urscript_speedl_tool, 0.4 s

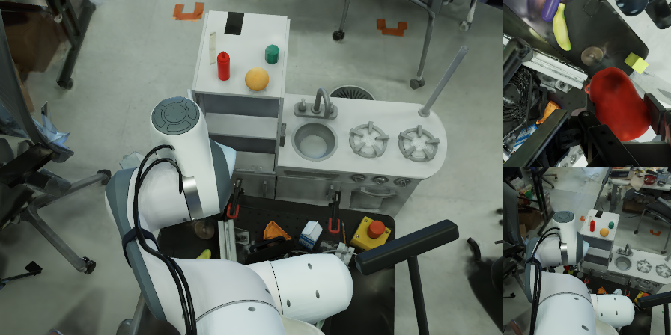R -124 930 425, -4 99 10, -56 -11 82, 50. Camera 1106, 0 89 46, 100 0 0

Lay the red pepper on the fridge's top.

speedl(in_tool([-0.183, 0.190, 0.019, -0.10, 0.07, -0.30]), a=5)
rq_move(226)
